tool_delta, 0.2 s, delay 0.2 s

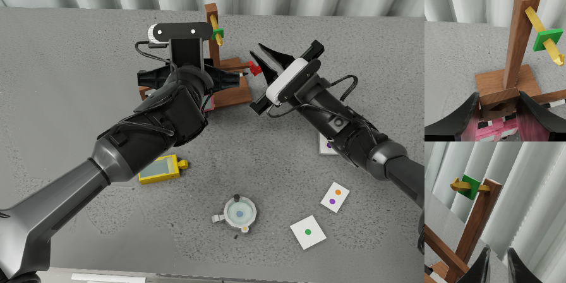R 64 546 455, -63 -4 77, 72 -39 57, 13. L -55 530 420, 2 61 79, 100 0 -3, 30. Camera 715, -4 88 47, 100 4 0

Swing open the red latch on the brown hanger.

R505502501499499502499 L500500500500500500470
